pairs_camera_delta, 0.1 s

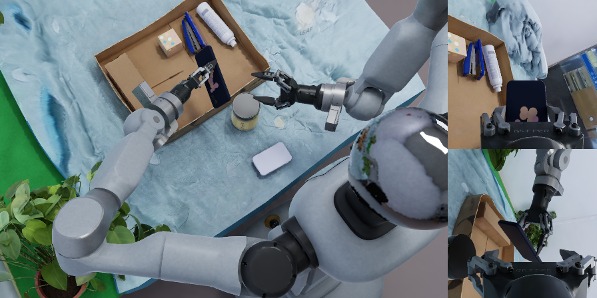R 76 -167 1305, -96 -17 20, -10 -48 -87, 102. L -46 -229 1352, 49 -62 61, 58 -29 -76, 72. Camera 1443, 0 -28 -96

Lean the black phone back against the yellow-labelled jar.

R: position x=-14 y=-10 z=-8 rotation rx=+5.4 ry=-6.8 rz=+0.1 grip=-1 | L: position x=+3 y=-2 z=-26 rotation rx=+3.5 ry=+7.2 rz=-5.3 grip=-41
